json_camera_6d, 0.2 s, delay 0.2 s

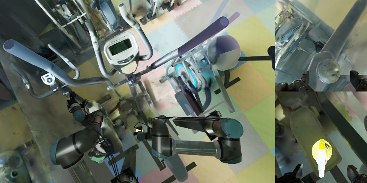R 29 478 1566, 0 18 98, 100 2 0, 87. L -602 42 1203, -59 -46 66, -37 88 29, 82. Camera 2074, 0 -19 -98
{"right": {"position": [0.029, 0.478, 1.566], "rotation": [0.017, -0.983, 0.182, 1.000, 0.017, -0.001], "gripper": 0.087}, "left": {"position": [-0.602, 0.042, 1.203], "rotation": [0.719, 0.078, 0.691, -0.371, 0.883, 0.287], "gripper": 0.082}}

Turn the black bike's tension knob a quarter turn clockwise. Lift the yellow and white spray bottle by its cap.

{"right": {"position": [0.023, 0.489, 1.607], "rotation": [0.007, -0.983, 0.182, 1.000, 0.007, 0.000], "gripper": 0.048}, "left": {"position": [-0.616, 0.021, 1.219], "rotation": [0.719, 0.076, 0.691, -0.371, 0.883, 0.289], "gripper": 0.072}}
